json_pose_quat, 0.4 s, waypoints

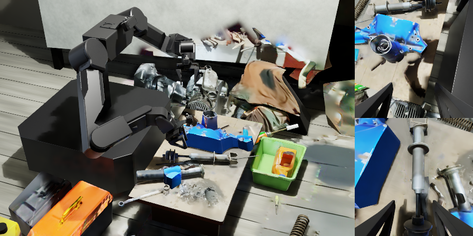R 408 -158 98, 57 19 -80, 32 -95 1, 54. L 317 141 221, 21 -52 -83, -96 -28 -6, 61. Camera 879 -1521 1215, -29 77 -56, 94 35 0
{"right": {"position": [0.408, -0.158, 0.098], "rotation": [0.048, -0.936, -0.156, -0.311], "gripper": 0.054}, "left": {"position": [0.317, 0.141, 0.221], "rotation": [0.151, 0.759, -0.581, 0.253], "gripper": 0.061}}

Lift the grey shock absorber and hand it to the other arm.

{"right": {"position": [0.407, -0.163, 0.095], "rotation": [0.046, -0.940, -0.147, -0.306]}, "left": {"position": [0.346, 0.102, 0.231], "rotation": [0.154, 0.692, -0.689, 0.153]}}
